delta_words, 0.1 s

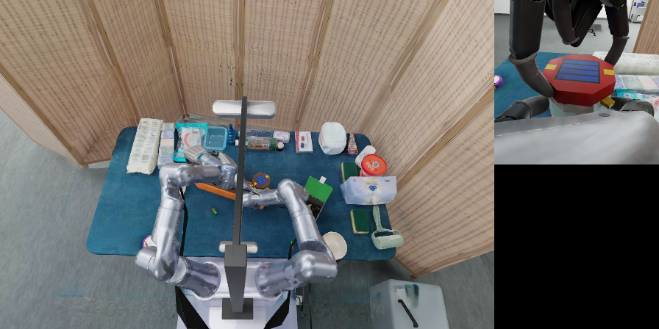R -150 1154 690, -96 27 -3, -4 -3 100, 69, tips -15 87 132, -22 147 134, -28 82 85, -45 82 78, -63 85 72. L -167 1121 691, 21 96 17, -65 1 76, 73, tips -2 79 136, 12 145 149, 16 84 79, 34 89 74, 51 88 66. Camera 1331, 2 85 52, 100 -3 0

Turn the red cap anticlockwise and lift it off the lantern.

R up 1 near 1 cw 2 close 46t500500500i500500500m500500500l500500500 L right 0 tipaway 1 ccw 5 close 46t500500500i500500500
